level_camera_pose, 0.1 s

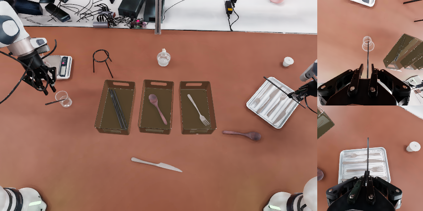R 658 873 498, -23 94 25, 75 1 66, 4. L -453 792 464, 24 86 -45, 95 -12 28, 32. Camera 961, 2 89 45, 100 -2 0
R664718374477594525575501566004 L387698366524586455595488528032

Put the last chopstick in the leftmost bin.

R664718374477594525575501566000 L388697365526586455595486528033
